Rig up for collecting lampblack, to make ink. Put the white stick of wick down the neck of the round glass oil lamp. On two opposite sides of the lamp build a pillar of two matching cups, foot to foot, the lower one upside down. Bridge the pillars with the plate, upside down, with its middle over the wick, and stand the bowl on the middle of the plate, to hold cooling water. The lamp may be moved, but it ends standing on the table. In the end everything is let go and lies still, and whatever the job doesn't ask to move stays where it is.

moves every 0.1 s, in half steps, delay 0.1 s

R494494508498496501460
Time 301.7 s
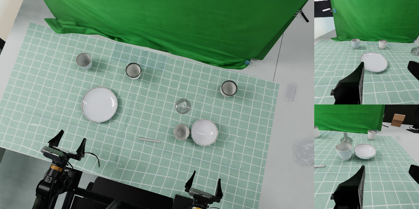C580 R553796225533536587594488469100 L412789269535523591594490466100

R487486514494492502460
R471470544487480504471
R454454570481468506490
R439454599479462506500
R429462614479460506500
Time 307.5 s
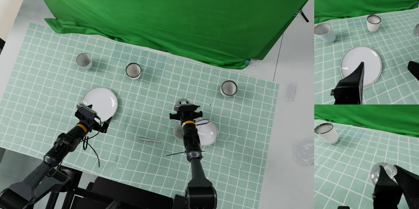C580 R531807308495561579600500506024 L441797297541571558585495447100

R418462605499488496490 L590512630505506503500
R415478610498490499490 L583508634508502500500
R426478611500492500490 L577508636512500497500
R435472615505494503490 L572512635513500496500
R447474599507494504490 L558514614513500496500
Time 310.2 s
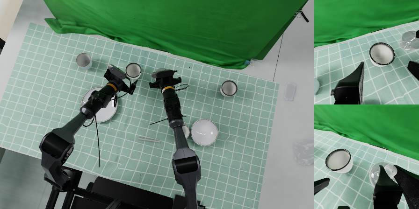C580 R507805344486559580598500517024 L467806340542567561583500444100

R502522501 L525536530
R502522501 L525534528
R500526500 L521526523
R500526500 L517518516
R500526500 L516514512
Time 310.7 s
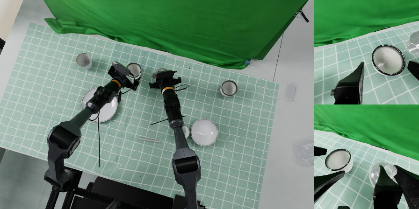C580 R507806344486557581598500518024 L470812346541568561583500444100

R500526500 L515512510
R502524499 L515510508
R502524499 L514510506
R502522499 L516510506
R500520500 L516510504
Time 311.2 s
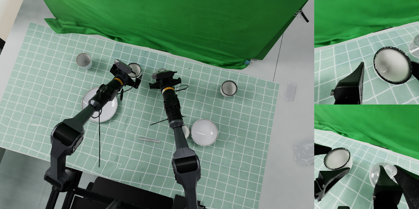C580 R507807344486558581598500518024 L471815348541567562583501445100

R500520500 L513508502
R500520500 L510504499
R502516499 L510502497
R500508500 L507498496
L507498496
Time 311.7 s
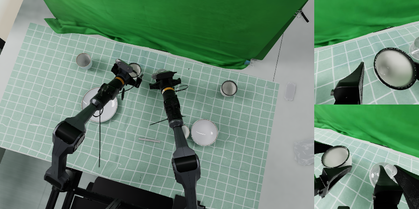C580 R507809344486558580598500518024 L472817350541568562583501445100

L507498496
L507498494
L507500494
L505500496
hold
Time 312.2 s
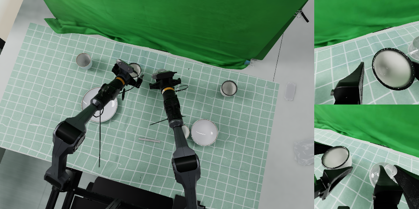C580 R507809344486558580598500517024 L473817349541567561583501444100

hold
hold
hold
R500502500498500499540 L498500501500500500460
R500500500500500500540 L498502501500500500460
R499500498500500500540 L498502501500500500460
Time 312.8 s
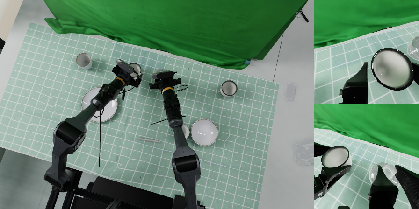C580 R507809344486558580598500517032 L473817349541567561583501444085

R499502496498500501540 L496502501500500500460
R500496494500500500528 L496502501500500500460
R502492487500500500512 L498502501500500500460
R503476468501502504500 L498494501
R505456451505504509500 L498484501
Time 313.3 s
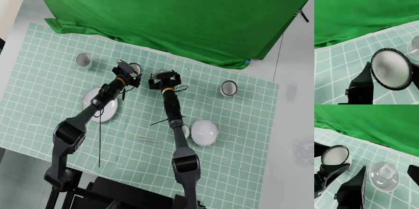C580 R507810343486558580598500517094 L474817349541567561582501443074

R495440447513512530500 L497462497493492492490
R484434451519520551500 L495442491487486485490
R477436457523524564500 L499434482473474470490
R473440458521524573500 L502428479465466458490
R475442457520520575500 L507434473458462450490
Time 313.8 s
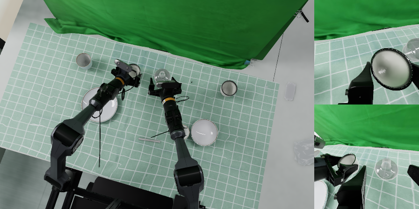C580 R506800334483549586598520508094 L473814347541570558586492449074

R476444455520516575500 L511442466455460446490
R479444450520512575500 L518444461451462445490
R480444445519510574500 L521444458451462445490
R481444441517506574500 L526442455448466444490
R484444438515502575500 L530436454448466444490
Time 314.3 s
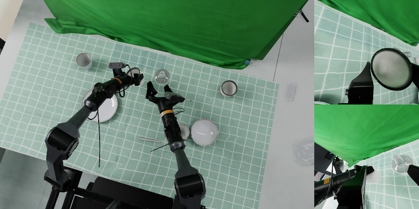C580 R502790323475523594571570502094 L476805338551572546584448488074

R489444432512500578500 L534432451447470445490
R490444428512498578500 L535428448446472443490
R492448429510494572500 L537420448444476443490
R493452433511492566500 L539414447444478443490
R498464451507494546500 L536412446445482445490
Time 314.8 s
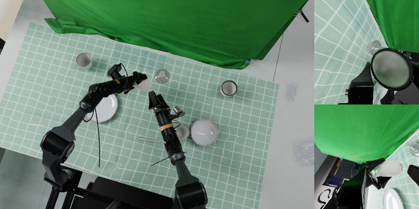C580 R499780310469501595526596508094 L483794329568565534558424529074

R498476465506496527500 L536408446447484447490
R499486482504498513500 L530416454458490454490
R499492490 L524426460464494462490
R500496494 L514446471476498476490
R502498493 L508460479485500484490
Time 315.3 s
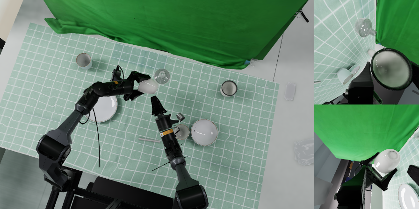C580 R499776306468492594509599511094 L490781322582551526529424558074

R502498493 L504470484491502490490
R503498495 L502476487496502493490
R501498496 L501476489498502494490
L501476489498502494490
L501478489498502494490
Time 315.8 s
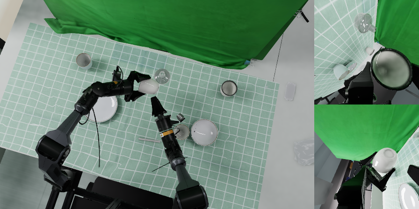C580 R499776305468492594508599511094 L490779321583550524526426562074

L502482491
L500490494
L499496498
L500500500
hold
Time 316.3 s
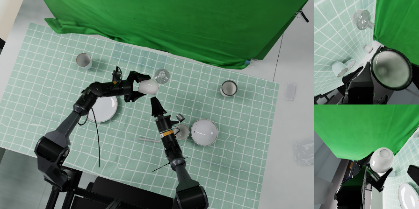C580 R498776305468492594509599512094 L490776320585548523524426563074

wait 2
R495500520
R491500540498498501500
R484498559
R480504566496496501500
R479510558496494499500
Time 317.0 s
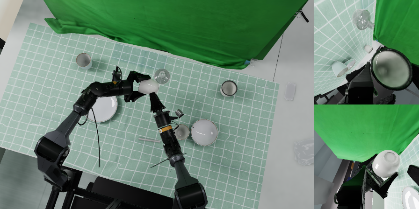C580 R497773309468490594508599513094 L490776320585548523524426563074

R482512547496494499500
R490514536496496499500
R494512531
R500512523
R503512516
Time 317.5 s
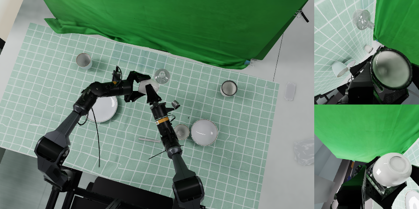C580 R493773317465490593506599513094 L490776320585548523524426563074

R503514512
R503514510
R505512509
R505512509
R504510507
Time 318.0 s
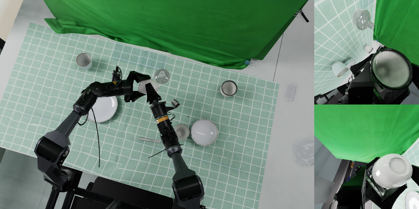C580 R493774319465490593507599513094 L490776320585548523524426563074

R501506504
hold
hold
hold
R500500500500500500460
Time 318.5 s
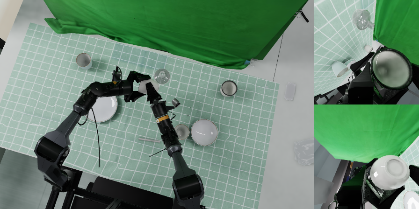C580 R493775319465492593507599512094 L490776320585548523524426563074

R500500500500500500460
R500500500500500500460
R500500500500500500460
R500500500500500500460
R500500500500500500460
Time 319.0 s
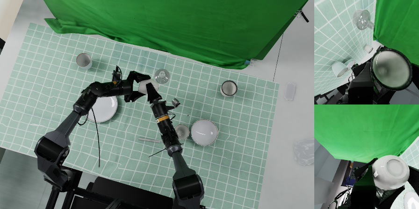C580 R493775319465492593507599512069 L490776320585548523524426563074

hold
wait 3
L500500500500500500526
R500502500 L499502498500500500526
L499502498500500500521
R501492498 L498504499
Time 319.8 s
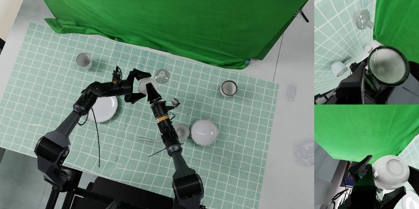C580 R493777320465494593508599509069 L491776320585547523523426563097

R501486496 L489502499
R501486496 L483500499
R511488503503506495490 L457486488504498505500
R521488508502510487490 L435476475504496507500
R550498523498520465490 L430468454523480516500
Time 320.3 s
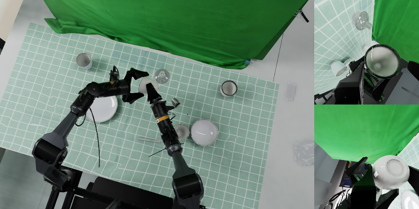C580 R494778320465495594510599509069 L487773319585547525522425563099

R577506536493530446490 L435464440542464523500
R592508538489532432490 L443454441559456518500
R597508534485528427490 L448440450571456509500
R591512526478520425490 L451452468573462500500
R587514521473512427490 L454468486568466497500
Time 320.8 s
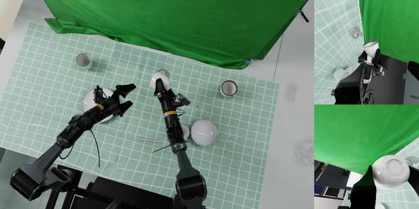C580 R509784326483515597550586495069 L475763306571540558518410540099

R555504511482506451490 L470482496551480496500
R549510511478498452490 L486508494546492493500
R551518512472492446490 L499528488551500496500
R553530518466480439490 L510564476546508495500
R552542520462472440490 L519590465542518494500
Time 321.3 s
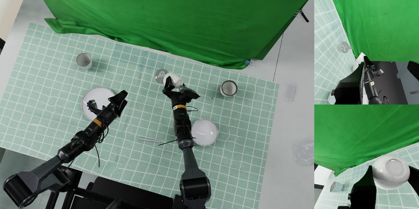C580 R521788328493536593579559483069 L469762304563516576512401512099

R542550521464466448490 L525588449529526492500
R521538515475468464490 L521552457519522493500
R513536517477462469490 L520538453512524492500
R512538526481450470490 L516526462508520493500
R513542532482436466490 L513526465505516496500
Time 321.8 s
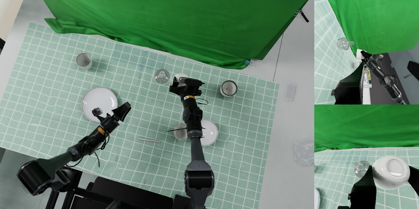C580 R530799333489560579597524495069 L472777298572499570507401492099

R510544526489428470490 L508516479504510499500
R504540520495422474490 L504510486502506499500
R493536512505418480490 L505510490
R485530506512418484490 L505510490
R472530504512440492490 L505510490
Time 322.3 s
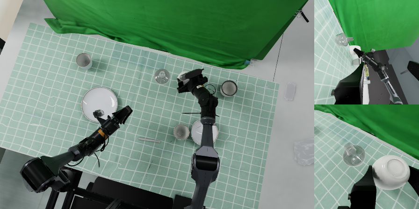C580 R534809338466569564590504544069 L473778295574497567504401490099

R461530503508464498490 L505510490
R461518503505482503490 L504508491
R465506502504492505490 L503504495
R471492502504494505490 L501502498
R476488503502496506490
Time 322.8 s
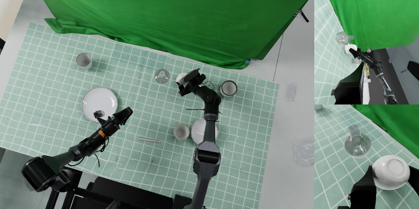C580 R532817339456569558579498561069 L473779294576497565505401490099

R480488502502498506490
R480488502502498506490
R479488500502498506490
R481488499502498506490
R484490501
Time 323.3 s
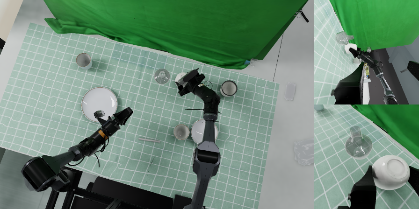C580 R531816339456568558579499561069 L473779294576497565505401490099

R489492499
R494494500
R498496499
R499496498
hold
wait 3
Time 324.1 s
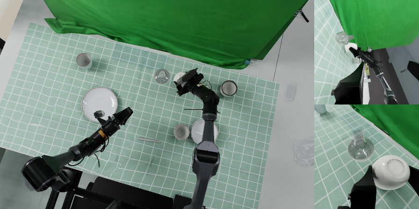C580 R530816339454567559579500562069 L473779294576497565505401490099

hold
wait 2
R494508500
R490514501
R488518501498500501490
R493514504
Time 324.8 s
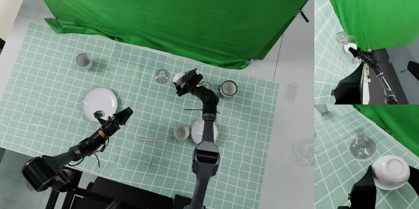C580 R528816338453567557578500563069 L473779294576497565505401490099

R498516507
R500522506
R502522508
R504524507
R504526505
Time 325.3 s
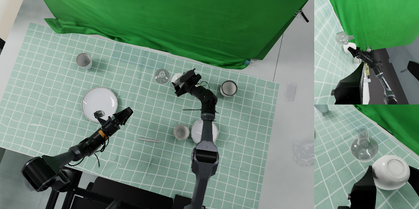C580 R527817338453567557578501563069 L473779294576497565505401490099

R503524503
R503520503
R503518503
R503516503
R503516503
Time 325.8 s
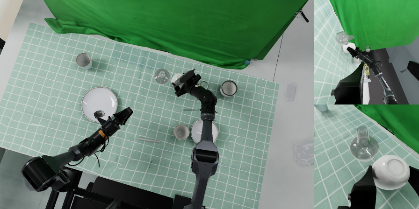C580 R527818339453567557578500563069 L473779294576497565505401490099

R503516503
R503514503
R501508502
hold
hold
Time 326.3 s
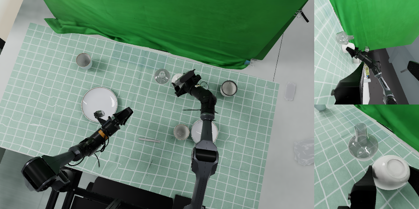C580 R527820339454567558578501562069 L473779294576497565505401490099

R500502500500500500520
R500500500500500500520
R500500500500500500516
hold
R507494494
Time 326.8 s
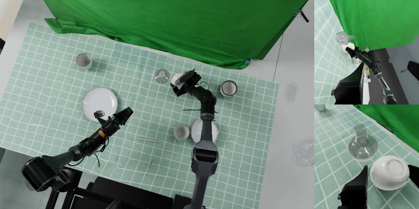C580 R527820339454567558579500562087 L473779294576497565505401490099

R512490490
R522474475
R530458460
R543444427496494495500
R552438400493492492500
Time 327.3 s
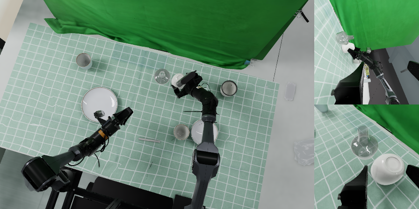C580 R529816335454567558578500562087 L473779294576497565505401490099

R542448373490486488500
R532460360487482485500
R521476350487478483500
R516484346485478484500
R509492343485478485500
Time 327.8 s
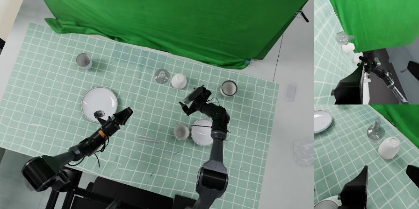C580 R536805314455573552574498568087 L473779294576497565505401490099

R504498343485478485500
R499504344486478487500
R495508347487478489500
R494510371487480491500
R495510395488484495500
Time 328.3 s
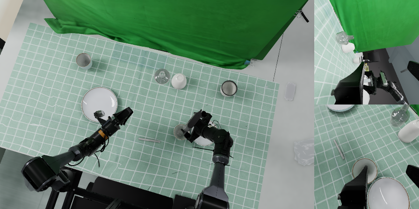C580 R535802281455581539562497578087 L473779294576497565505401490099

R496510428491488496500
R498508451493492498500
R501506468496496499500
R502506479
R503506482
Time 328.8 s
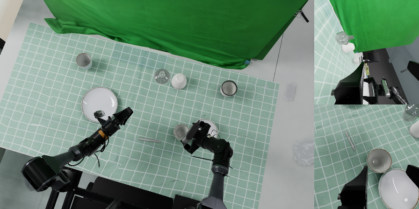C580 R535802271455582535558497581087 L473779294576497565505401490099

R502506485
R502506485
R502506485
R501504487
R500504492
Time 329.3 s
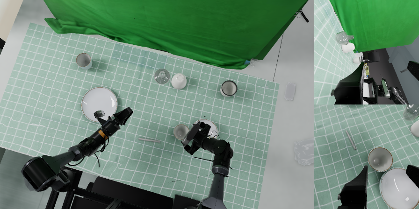C580 R535803270455583534558498581087 L473779294576497565505401490099

R500502494
hold
hold
hold
hold
R490518507500498500512
